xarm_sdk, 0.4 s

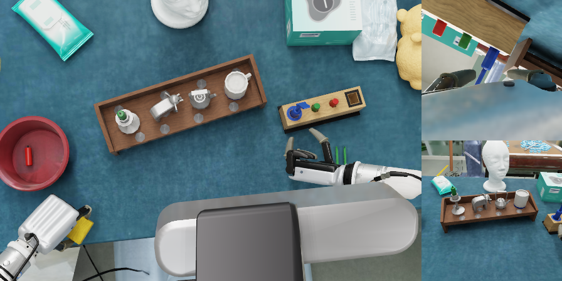R 353 -238 94, 95 6 -31, -21 87 -45, 38, tips -6 69 132, -6 130 138, -14 89 82, -31 89 77, -50 95 73. L 209 279 69, -16 -21 -96, 79 -62 0, 55, tips -6 56 131, -5 132 138, 6 83 82, 24 84 76, 43 90 74. Camera 210 -16 1111, 15 -2 -99, -12 -99 0
right.set_servo_cartesian([353.4, -237.6, 94.1, -124.7, 56.6, -116.3])
right.set_gripper_position(329)
right.move_thumb(-6.0, 68.7, 131.7)
right.move_index(-5.9, 130.3, 138.1)
right.move_middle(-13.5, 88.6, 82.5)
right.move_ring(-30.9, 89.0, 77.1)
right.move_little(-49.6, 94.7, 73.5)
left.set_servo_cartesian([209.5, 279.1, 69.5, 179.8, 15.3, 51.8])
left.set_gripper_position(476)
left.move_thumb(-6.1, 56.3, 131.0)
left.move_index(-5.4, 132.2, 138.5)
left.move_middle(6.3, 83.4, 81.6)
left.move_ring(24.3, 84.1, 76.4)
left.move_little(43.0, 89.9, 74.0)

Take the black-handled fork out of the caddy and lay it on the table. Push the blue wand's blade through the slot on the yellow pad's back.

right.set_servo_cartesian([363.9, -230.1, 95.4, -135.4, 66.2, -139.3])
right.set_gripper_position(385)
right.move_thumb(-6.0, 69.3, 131.6)
right.move_index(-5.9, 129.7, 138.0)
left.set_servo_cartesian([209.6, 279.1, 69.6, 179.9, 15.3, 51.8])
left.set_gripper_position(64)
left.move_thumb(-6.1, 55.9, 131.0)
left.move_index(-5.4, 131.9, 138.5)
